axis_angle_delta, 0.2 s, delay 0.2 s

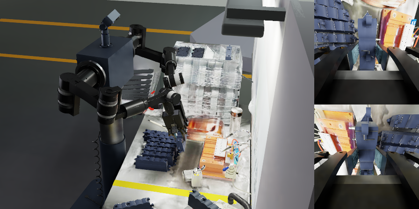R 480 -16 186, 18 30 -94, -95 -19 -25, 34. L 467 51 185, 22 19 -96, 95 19 25, 34. Base. Head 8 45. Camera 989 -1756 1425, -30 82 -49, 94 35 0

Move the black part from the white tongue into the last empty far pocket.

right position: 2.2 0.9 0.2; rotation: 0.24 -0.94 0.26 2.5; gripper: 2.9
left position: 2.1 0.9 0.3; rotation: 0.21 -0.93 0.30 2.2; gripper: 2.9
base: 0.0 0.0 0.0
head: -0.1 -0.1
